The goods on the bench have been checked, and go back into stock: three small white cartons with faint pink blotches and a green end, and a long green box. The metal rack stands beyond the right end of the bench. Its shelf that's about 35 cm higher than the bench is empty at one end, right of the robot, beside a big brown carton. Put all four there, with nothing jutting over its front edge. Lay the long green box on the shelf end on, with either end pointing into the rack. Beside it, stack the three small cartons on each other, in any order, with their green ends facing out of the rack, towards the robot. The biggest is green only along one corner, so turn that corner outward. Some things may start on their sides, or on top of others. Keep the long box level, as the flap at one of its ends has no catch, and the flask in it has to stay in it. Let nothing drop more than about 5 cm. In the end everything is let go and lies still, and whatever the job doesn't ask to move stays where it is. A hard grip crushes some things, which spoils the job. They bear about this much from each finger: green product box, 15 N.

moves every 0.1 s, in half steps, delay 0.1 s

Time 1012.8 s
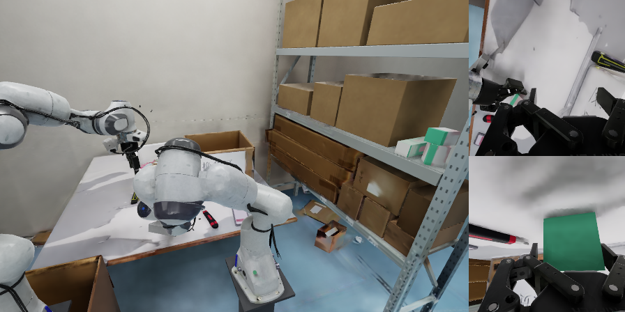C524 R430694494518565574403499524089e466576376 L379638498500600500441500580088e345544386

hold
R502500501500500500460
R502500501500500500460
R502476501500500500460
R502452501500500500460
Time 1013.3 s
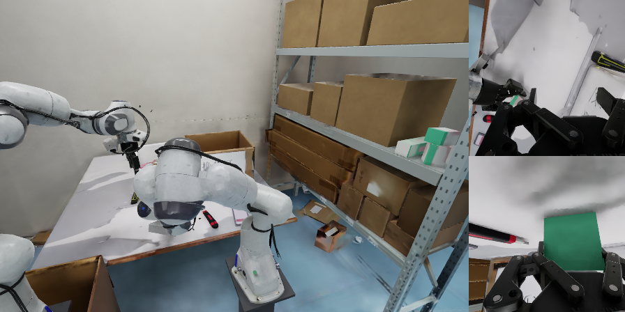C524 R430694494518565574403500523072e468574376 L379638498500600500441500580088e345544386

R506412500500502500460
R512384498500502500460
R541374506497506501490
R568378514496508500490
R595392526496510500490
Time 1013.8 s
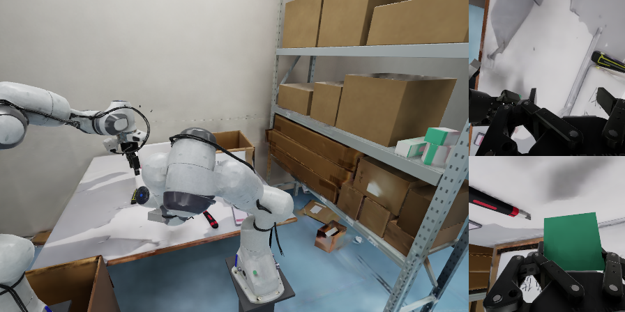C524 R434674496520563575404499526072e478566374 L379638498500600500441500580088e345544386

R609402535496512500490
R614410544498512499490
R614410548503512499490e566482481
R594422544505510498490e548496476
R575430539507506499490
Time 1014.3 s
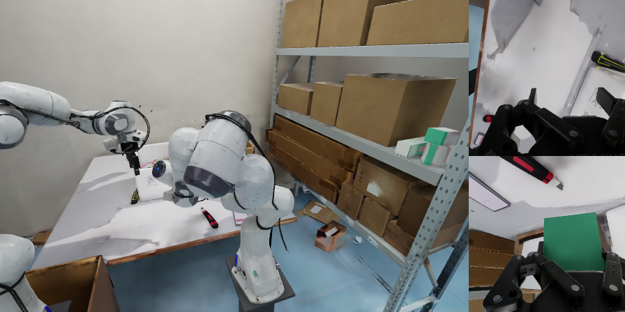C524 R456659503527568568407501536072e493556375 L379638498500600500441500580088e345544386

R540444529512504498490
R515452521513500499490
R500456517516498498490
R493458517516498498490
R493458517517498496490
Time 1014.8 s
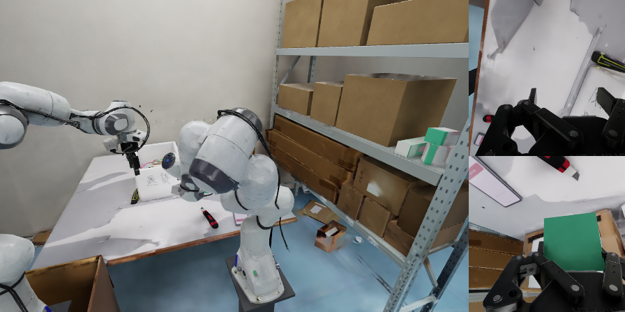C524 R462657505528570566407501538072e497555375 L379638498500600500441500580088e345544386

R495458517517498496490
R495458517516498498490
R496462516514498497490
R496472511512498498490
R497484507507500499490
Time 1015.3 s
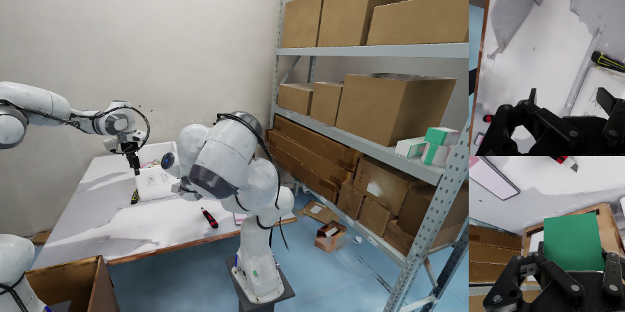C524 R462652506528565570407500537072e497557372 L379638498500600500441500580088e345544386

R497496503
R498504499
R498510499
R499510497
R499510497
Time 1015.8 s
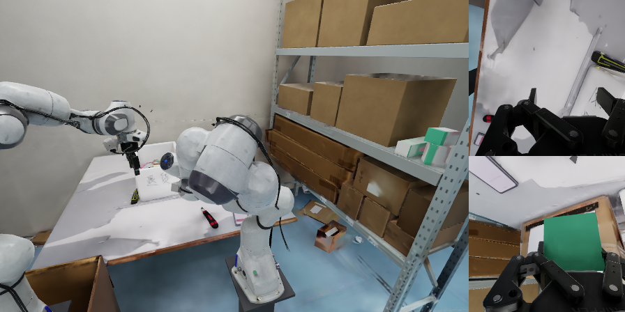C524 R461651507528563572407499537072e497558370 L379638498500600500441500580088e345544386

R498508499
R500508500
R500506500
R499506502
R497506501
R497506501
R496506500
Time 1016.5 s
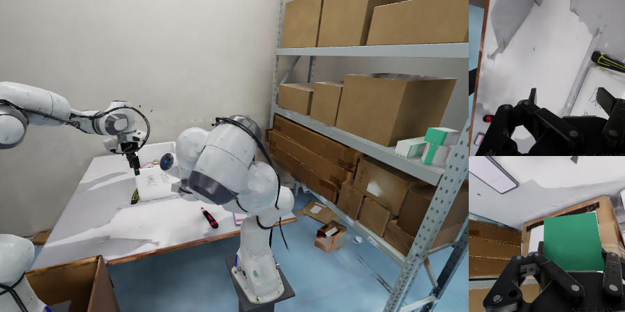C524 R462651507529563572407500537072e496558370 L379638498500600500441500580088e345544386

R496506499
R496504499
R498504499
hold
hold
